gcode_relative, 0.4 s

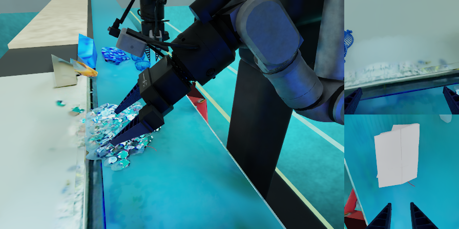R 250 -345 146, 0 0 -100, 99 -12 0, 25. L 438 234 237, 80 -9 -59, -14 -99 -5, 103. Camera 445 614 481, -24 -82 -52, -96 28 0

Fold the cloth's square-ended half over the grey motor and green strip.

M2
